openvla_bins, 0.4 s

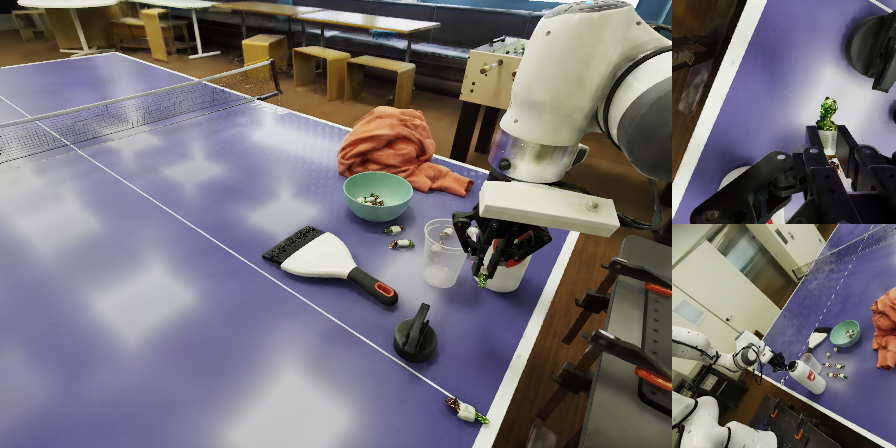R 226 67 548, -6 82 57, -98 -17 14, 17. Camera 506, 2 -81 -58

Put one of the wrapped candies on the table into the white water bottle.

157 45 123 126 129 126 0
